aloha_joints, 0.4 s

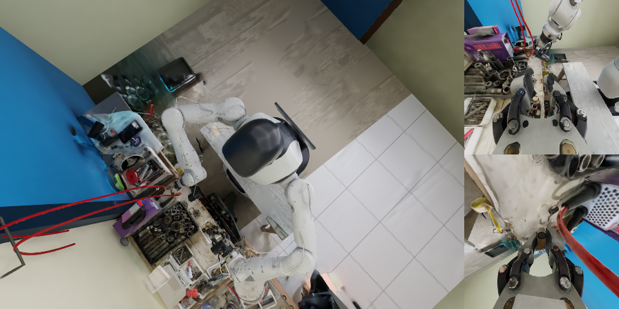R joints 11 -54 -27 -108 -45 3 74, 474 -174 41, 56 -18 -81, 82 -2 57, 15. L joints -6 -33 25 -81 46 -54 46, 432 151 188, 1 -98 -17, -100 -1 0, 24. Camera 242 68 1453, -10 -13 -99, -79 61 0
[-0.102, -0.568, 0.442, -1.407, 0.802, -0.935, 0.805, 0.20, 0.192, -0.946, -0.479, -1.892, -0.785, 0.059, 1.285, 0.12]

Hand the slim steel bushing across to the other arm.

[-0.102, -0.568, 0.442, -1.407, 0.802, -0.935, 0.805, 0.19, 0.241, -1.031, -0.583, -1.935, -0.880, -0.077, 1.356, 0.00]
